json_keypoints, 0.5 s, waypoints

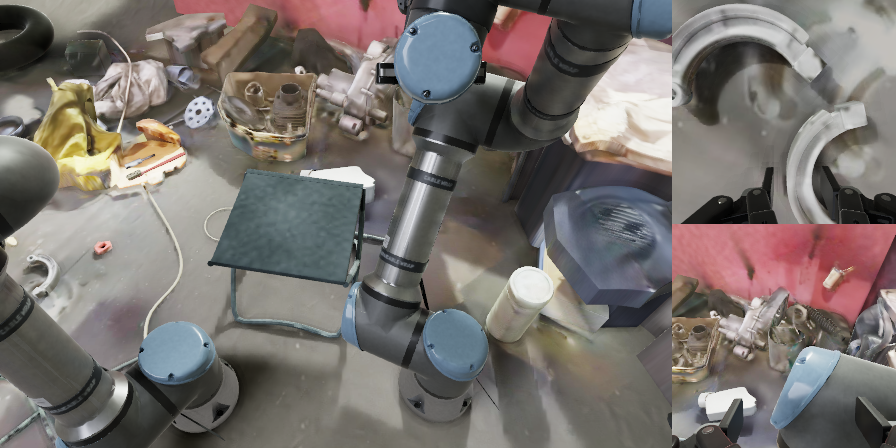R 271 -177 561, 79 -21 -58, -18 -98 11, 88. L 228 735 24, 0 0 -100, -97 -25 0, 41. Camera -341 -3 971, 63 -4 -78, -4 -100 2
{"right": {"points": [176.3, -151.8, 630.7, 280.3, -124.2, 555.1, 261.1, -229.4, 566.8]}, "left": {"points": [227.4, 734.5, 143.9, 198.0, 726.9, 23.8, 257.4, 742.5, 24.0]}}

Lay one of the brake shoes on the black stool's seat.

{"left": {"points": [227.0, 734.2, 138.0, 215.8, 731.3, 18.0, 237.2, 736.7, 17.9]}}
